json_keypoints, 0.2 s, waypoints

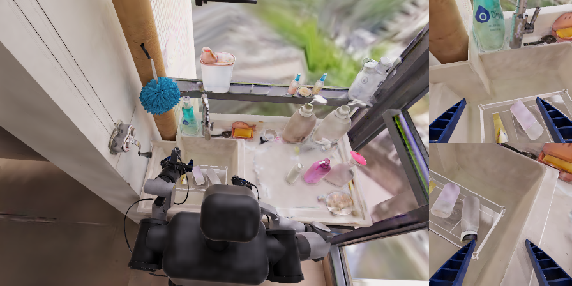R 354 -90 17, 74 27 -61, 46 -88 16, 73. L 438 205 103, 81 -15 -57, -16 -99 3, 102. Camera -90 11 1187, 51 2 -86, 6 -100 2
{"right": {"points": [265.4, -122.4, 90.4, 333.2, -49.1, 9.3, 375.5, -130.3, 24.3]}, "left": {"points": [341.6, 223.0, 171.5, 428.3, 144.6, 104.7, 448.4, 265.1, 101.2]}}

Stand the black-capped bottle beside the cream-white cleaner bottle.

{"right": {"points": [289.0, -63.3, 75.0, 341.8, 8.9, -17.4, 388.8, -70.1, -5.8]}}
